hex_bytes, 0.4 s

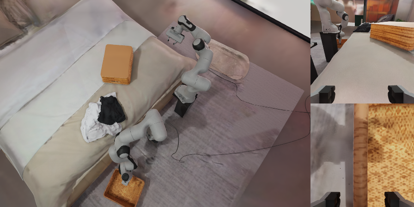R -273 1897 -106, -1 100 1, -39 0 -92, 54. L 175 1428 1262, -54 46 -70, -80 -4 59, 64. Camera 2010, 0 94 35, 100 0 0

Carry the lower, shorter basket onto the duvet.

8087F880B800800800521800800800800800800281
